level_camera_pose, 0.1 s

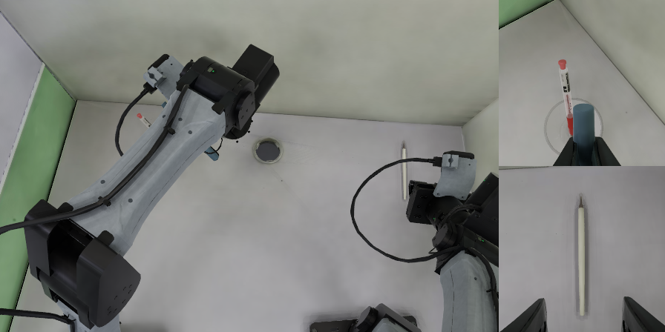R 338 669 222, 9 71 69, 99 0 -12, 44. L -130 564 322, -58 69 43, 61 2 79, 10. Camera 765, 0 93 37, 100 0 0
R584667306509571569599500488044 L467641331442569543561502579010

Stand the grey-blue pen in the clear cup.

R584667306509571569599500488045 L460638335427551545554502584000
